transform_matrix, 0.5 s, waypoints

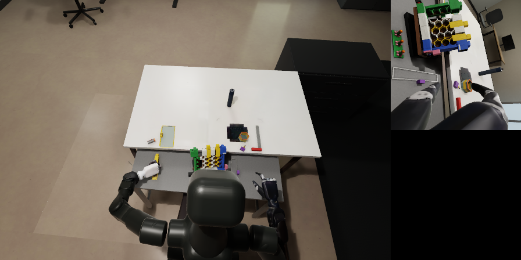R 315 -258 176, 73 55 -41, 56 -12 82, 47, tips -10 79 175, -10 141 187, -17 88 124, -37 96 123, -56 103 119. L 460 338 -54, 90 -1 -43, -1 -100 0, 23, tips -10 97 165, -12 148 168, 6 108 114, 22 106 114, 43 109 112. Camera -90 49 1281, 53 3 -85, 6 -100 1
right matrix: -0.405 0.556 0.726 0.315 0.827 -0.116 0.550 -0.258 0.390 0.823 -0.413 0.176; gripper: 0.047; thumb: -0.010 0.079 0.175; index: -0.010 0.141 0.187; middle: -0.017 0.088 0.124; ring: -0.037 0.096 0.123; little: -0.056 0.103 0.119
left matrix: 0.434 -0.010 0.901 0.460 -0.008 -1.000 -0.007 0.338 0.901 -0.005 -0.434 -0.054; gripper: 0.023; thumb: -0.010 0.097 0.165; index: -0.012 0.148 0.168; middle: 0.006 0.108 0.114; ring: 0.022 0.106 0.114; little: 0.043 0.109 0.112

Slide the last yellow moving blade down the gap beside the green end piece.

right matrix: -0.465 0.544 0.698 0.339 0.839 0.018 0.545 -0.227 0.284 0.839 -0.465 0.191; gripper: 0.042; index: -0.010 0.140 0.187
left matrix: 0.437 -0.008 0.900 0.460 -0.004 -1.000 -0.007 0.337 0.900 -0.001 -0.437 -0.036; gripper: 0.000; index: -0.012 0.147 0.168
